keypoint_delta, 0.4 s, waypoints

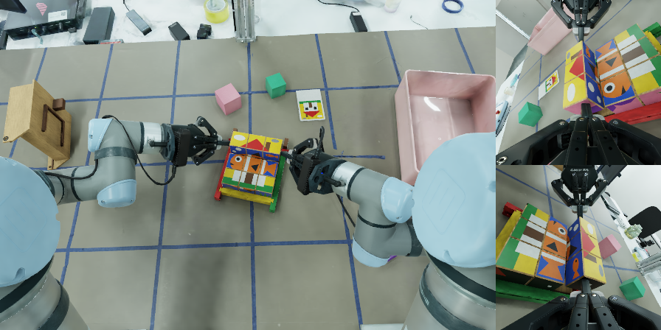R 69 715 350, -64 50 59, 20 -63 75, 0. L -90 719 390, 86 48 18, -19 63 -76, 1. Camera 801, -4 91 41, 100 4 0

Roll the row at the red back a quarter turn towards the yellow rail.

R497503494499500499499500499 L500504495502496502500502495
